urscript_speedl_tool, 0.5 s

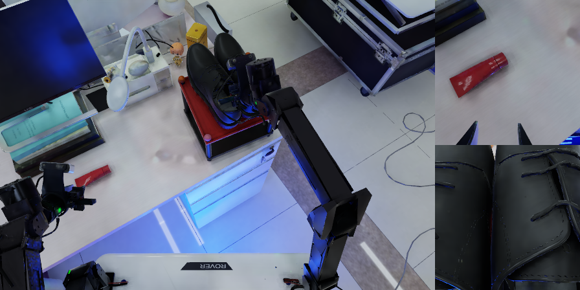R 48 660 515, -34 66 67, 92 8 39, 14. L -384 732 241, 5 75 66, 100 -1 -7, 29. Camera 908, -1 89 46, 100 1 0

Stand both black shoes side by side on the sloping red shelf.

speedl(in_tool([-0.035, 0.004, 0.028, 0.00, 0.00, 0.00]), a=5) # right
rq_move(255) # right
speedl(in_tool([0.000, 0.000, 0.000, 0.00, 0.00, 0.00]), a=5) # left
rq_move(167) # left
